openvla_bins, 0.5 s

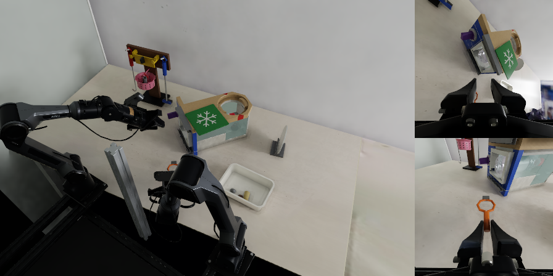R -129 165 1107, -3 -31 95, 100 -4 2, 13. L -183 -49 1095, 61 20 77, 78 -31 -54, 29. Camera 993, 0 -66 -75

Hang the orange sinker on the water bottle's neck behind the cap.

128 100 103 136 113 68 0 128 128 128 128 128 128 78
